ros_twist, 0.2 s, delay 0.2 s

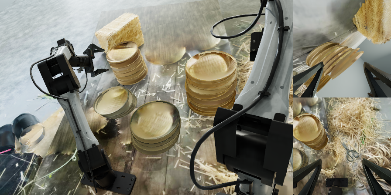R 271 -276 308, 48 -1 -88, 0 -100 1, 98. L 516 458 124, 70 -47 -54, 70 29 65, 98. Camera -244 -216 702, 61 42 -67, 32 -91 -27

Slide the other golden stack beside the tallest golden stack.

right_twist: {linear: {x: 0.000, y: 0.000, z: 0.000}, angular: {x: 0.00, y: 0.00, z: 0.00}}
right_gripper: {position: 0.098}
left_twist: {linear: {x: 0.015, y: -0.022, z: -0.094}, angular: {x: 0.06, y: 0.07, z: -0.05}}
left_gripper: {position: 0.098}
